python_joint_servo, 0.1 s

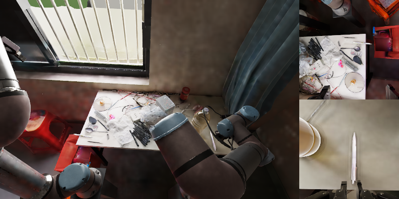R joints 29 -109 138 -119 -90 121, 266 -504 132, 0 0 -100, -1 -100 0, 17. L joints 120 -78 41 -46 -108 32, 383 580 568, 5 -34 -94, 1 94 -34, 88. Camera -103 -30 938, 64 0 -77, 4 -100 3
right.servo_j([0.509, -1.908, 2.404, -2.071, -1.565, 2.104])
right.gripper.move(0.017)
left.servo_j([2.090, -1.358, 0.720, -0.794, -1.889, 0.552])
left.gripper.move(0.088)

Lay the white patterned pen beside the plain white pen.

right.servo_j([0.573, -2.044, 2.266, -1.801, -1.566, 2.167])
